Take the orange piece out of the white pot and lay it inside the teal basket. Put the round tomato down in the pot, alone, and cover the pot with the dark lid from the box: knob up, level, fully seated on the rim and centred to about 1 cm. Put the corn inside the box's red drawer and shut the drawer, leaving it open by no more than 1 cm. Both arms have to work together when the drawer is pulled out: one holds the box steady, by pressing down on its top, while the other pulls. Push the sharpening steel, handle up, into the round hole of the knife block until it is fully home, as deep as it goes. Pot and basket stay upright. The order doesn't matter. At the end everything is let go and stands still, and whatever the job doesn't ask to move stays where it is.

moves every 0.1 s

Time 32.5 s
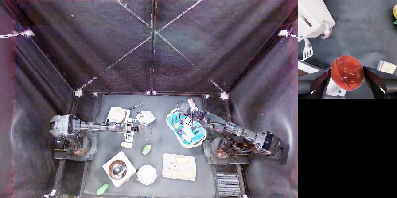C563 R554766349451582530448500414045 L475794334512597519491482598051

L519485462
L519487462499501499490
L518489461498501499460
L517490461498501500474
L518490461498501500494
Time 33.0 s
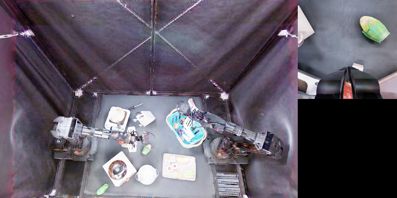C563 R554766349451582530448500414045 L481790317512598516492484598000

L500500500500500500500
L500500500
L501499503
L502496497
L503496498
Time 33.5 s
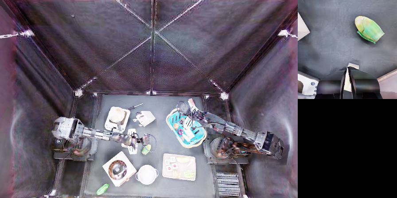C563 R554766349451582530448500414045 L481791316511598516492485598000

L503496499
L503496499
L499494502499501497540
L495491505497502494540
L487488511495503489540
L482487516494503487532
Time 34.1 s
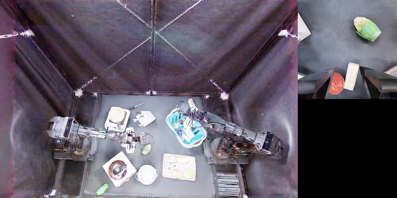C563 R554766349451582530448500414045 L479788317520597512494489599049

L484490515495502489519
L486492513496502491508
L487494510496502492500
L488495510496501492500
L489496508497501494500
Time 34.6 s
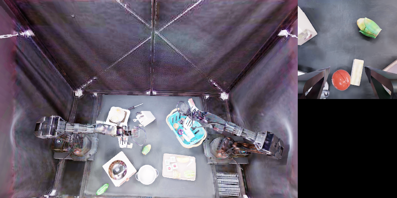C563 R554766349451582530448500414045 L474784322534594505497496600062

L491497507497501495500
L494499505498501497500
L494499505498500497500
L493499505498500497500
L493499506498500496500
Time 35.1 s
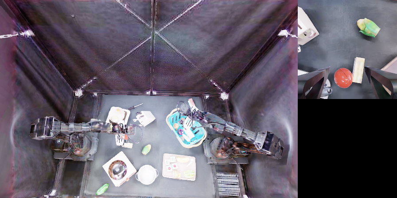C563 R554766349451582530448500414045 L471782323539592502499499600062

L494499506498500497500
L496500504
L497502503
L498503501
L499503502
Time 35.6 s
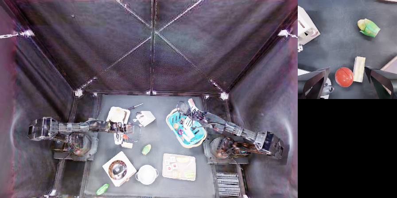C563 R554766349451582530448500414045 L470782324541591501499500600062

L499502502
L499502502
L499502501
L499502501
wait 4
L498502500502504501500
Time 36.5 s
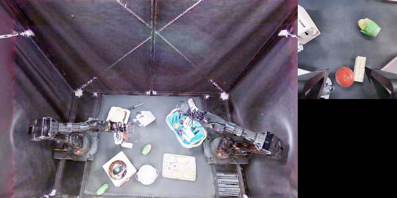C563 R554766349451582530448500414045 L470782325541591501499500600062

L497504500503508503500
L496506500504513506500
L494508500505517508500
L495507501505519508500
L497506502505519507500
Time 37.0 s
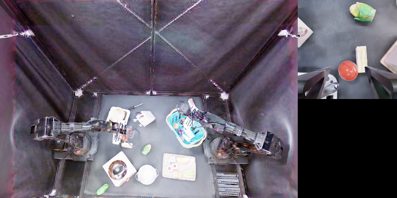C563 R554766349451582530448500414045 L466787324531595498524494597062

L498505502506519507500
L498505502506519507500
L498505501506519507500
L497505500506520508500
L497505499506521508500
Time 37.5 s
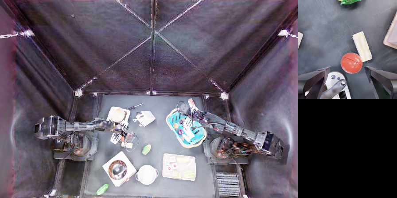C563 R554766349451582530448500414045 L463791326518598500552490585062

L497505498506521508500
L498505498506520507500
L498505499506520507500
L498506499506520507500
L499507499505519506500
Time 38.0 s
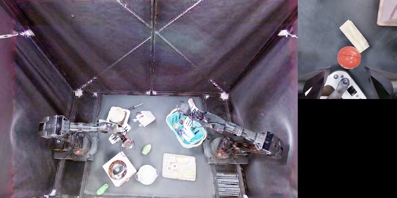C563 R554766349451582530448500414045 L460795326506600505577492564062

L500511499504515505500
L500513499504512504500
L500518499503509503500
L500521499502506502500
L499516498501503502500
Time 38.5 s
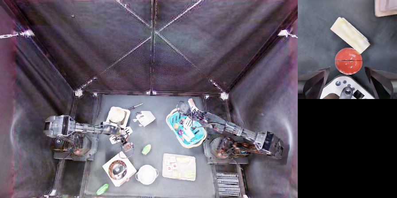C563 R554765349451582530448500414045 L460802327502600509585493552062

L499514498
L499513498
L500513498
L499511498
L499509498
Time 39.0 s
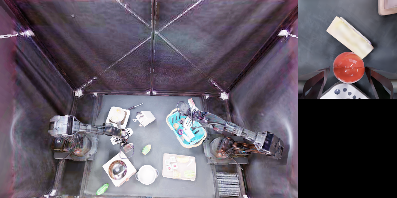C563 R554765349451582530448500414045 L460807327502600509586494551062

L499508498
L499508499
L499508499
L498507499
L498503498
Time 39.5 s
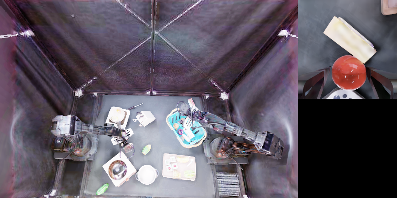C563 R554765349451582530448500414045 L461810327502600509586494550062

L498501498
L498501498
L498501499
L498501499
hold
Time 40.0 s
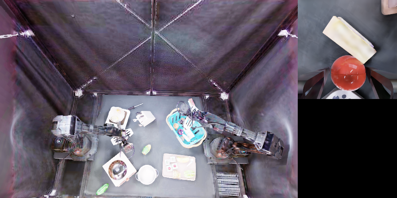C563 R554765349451582530448500414045 L460811327501600509586494551062

hold
hold
hold
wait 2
L500499500500501500460
L500499499500501500460
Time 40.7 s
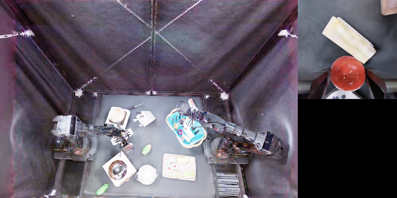C563 R554765349451582530448500414045 L460811327501600509586494551050

L500499500500500499460
L501499500500500499460
L501499500500500499460
hold
hold
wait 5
